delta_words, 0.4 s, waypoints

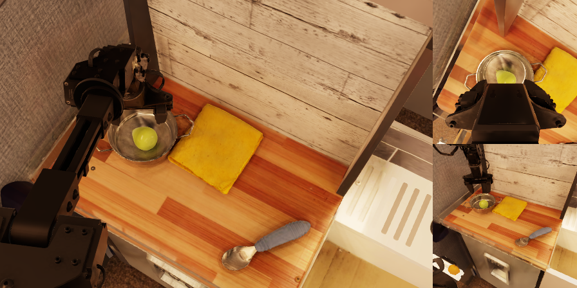R -107 684 339, -1 99 12, 100 0 2, 50. Camera 769, 0 92 39, 100 0 0

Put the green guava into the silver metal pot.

done
